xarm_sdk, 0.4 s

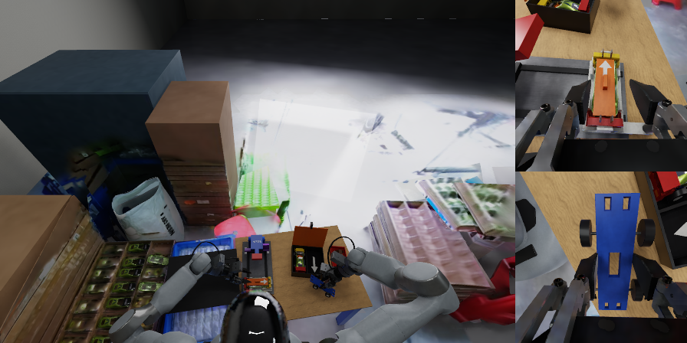R 366 -331 173, -4 39 -92, 90 -38 -20, 40. L 395 44 181, 0 -79 -61, -99 -7 8, 48. Camera -68 -8 1436, 71 1 -71, 1 -100 0
right.set_servo_cartesian([366.4, -331.2, 172.7, -167.7, -19.6, 63.0])
right.set_gripper_position(345)
left.set_servo_cartesian([395.3, 43.9, 181.4, 172.3, -51.7, -80.0])
left.set_gripper_position(415)

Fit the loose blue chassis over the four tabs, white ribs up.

right.set_servo_cartesian([414.0, -249.4, 231.3, -151.8, -36.9, 48.2])
right.set_gripper_position(254)
left.set_servo_cartesian([419.2, 79.4, 223.5, 148.1, -59.0, -54.9])
left.set_gripper_position(533)
